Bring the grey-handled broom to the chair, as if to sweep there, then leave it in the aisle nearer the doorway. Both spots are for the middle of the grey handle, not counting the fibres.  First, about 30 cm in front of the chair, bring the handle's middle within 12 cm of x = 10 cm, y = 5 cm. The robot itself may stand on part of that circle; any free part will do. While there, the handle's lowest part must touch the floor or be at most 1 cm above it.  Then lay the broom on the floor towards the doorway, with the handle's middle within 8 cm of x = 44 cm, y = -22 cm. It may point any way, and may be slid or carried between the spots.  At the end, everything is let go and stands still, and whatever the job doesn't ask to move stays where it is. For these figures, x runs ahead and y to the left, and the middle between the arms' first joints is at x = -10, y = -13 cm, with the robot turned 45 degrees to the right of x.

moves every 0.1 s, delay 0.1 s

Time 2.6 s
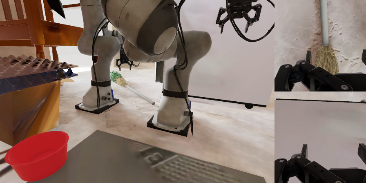C517 R608486422520588542410500543087e500483346 L476551557506599490408501462087e447416470

L501507502498497500500
L501508502498497500500
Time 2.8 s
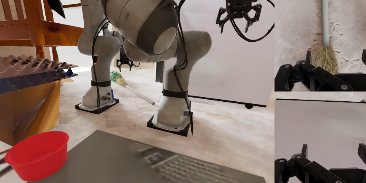C517 R608486422520588542410500543087e500483346 L476552557506599489408501460087e448416472

L501507503498497500500
L500506502
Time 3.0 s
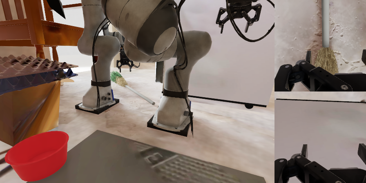C517 R608486422520588542410500543087e500483346 L476553557506599487409500458087e448416474

L500503501
hold
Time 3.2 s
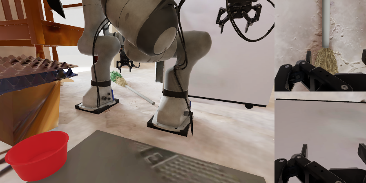C517 R608486422520588542410500543087e500483346 L476554557506599487409500458087e449416475

hold
hold
L502515500500500500470
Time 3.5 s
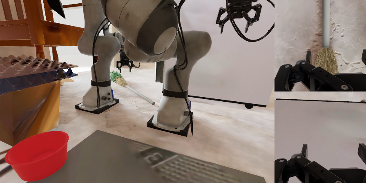C517 R608486422520588542410500543087e500483346 L476554557506599487409500458087e449416475

L504530499500500500470
L506541498500500500473
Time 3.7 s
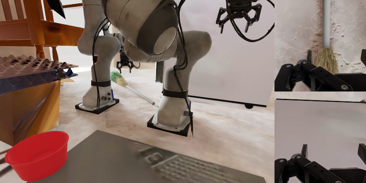C517 R608486422520588542410500543087e500483346 L476559557506599487409500458075e450417479

L507538499500501499483
L505531499500501499493
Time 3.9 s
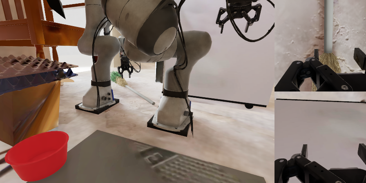C517 R608486422520588542410500543087e500483346 L477568557506599487409500458058e452419485

L504527499
L505522500
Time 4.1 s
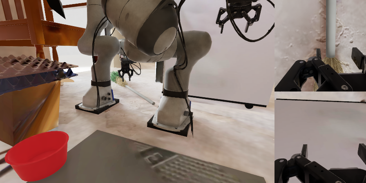C517 R608486422520588542410500543087e500483346 L478574556506599486409500458058e454421490

L504511500
L502509501
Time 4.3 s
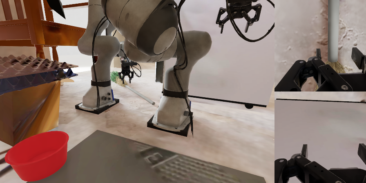C517 R608486422520588542410500543087e500483346 L479577556506599487409500458058e456422493

L502510500
L502513500
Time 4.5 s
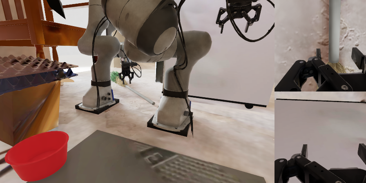C517 R608486422520588542410500543087e500483346 L478578556506599487409500458058e456423495

L502510500
L502507501
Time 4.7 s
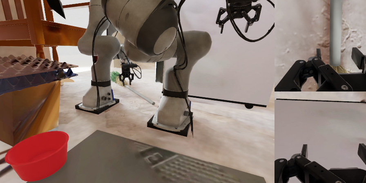C517 R608486422520588542410500543087e500483346 L479581556506599487409500458058e457424497

L502507500
L502508500
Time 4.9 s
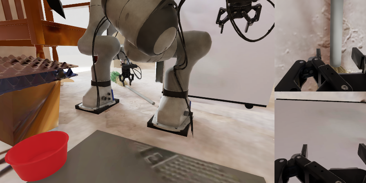C517 R608486422520588542410500543087e500483346 L479582556506599487409500458058e457424498

L502508500
L502505501
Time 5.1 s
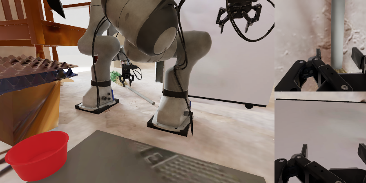C517 R608486422520588542410500543087e500483346 L479583556506599487409500458058e458425499

L501502501
L501500501
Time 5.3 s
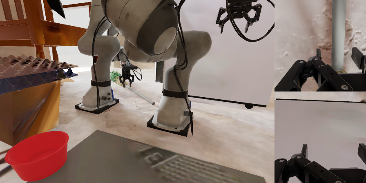C517 R608486422520588542410500543087e500483346 L479584556506599487409500458058e458425500

hold
hold
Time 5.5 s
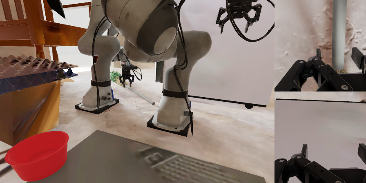C517 R608486422520588542410500543087e500483346 L479584556506599487409500458058e458425500

hold
L501500499500500500460
L501500499500500500460
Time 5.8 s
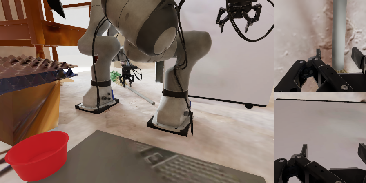C517 R608486422520588542410500543087e500483346 L479584556506599487409500458055e458425500

L500500499500500500460
L500500500500500500460
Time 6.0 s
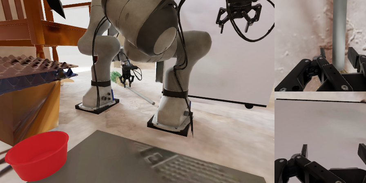C517 R608486422520588542410500543087e500483346 L479584556506599487409500459035e458425500

L500500500500500500465
L500500500500500500475
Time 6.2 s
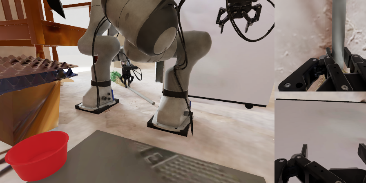C517 R608486422520588542410500543087e500483346 L479584556506599487409500459022e458425500

L500500500500500500479
L500500500500500500479
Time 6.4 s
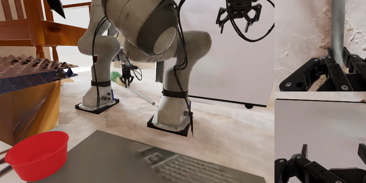C517 R608486422520588542410500543087e500483346 L479584556506599487409500459022e458425500

L500500500500500500479
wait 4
L500494506500502500490
L501488513500504500490
L501482525500508500490
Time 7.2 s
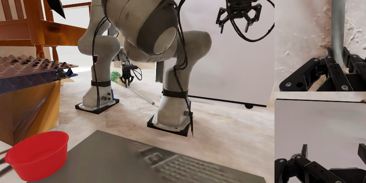C517 R608486422520588542410500543087e500483346 L480582558506599487408501461022e458425499

L501480532500510501490
L501487541499512501490
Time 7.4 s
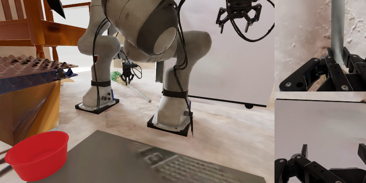C517 R608486422520588542410500543087e500483346 L480578565505599487405501468022e458425500

L502494547499514501490
L502501550499515500490
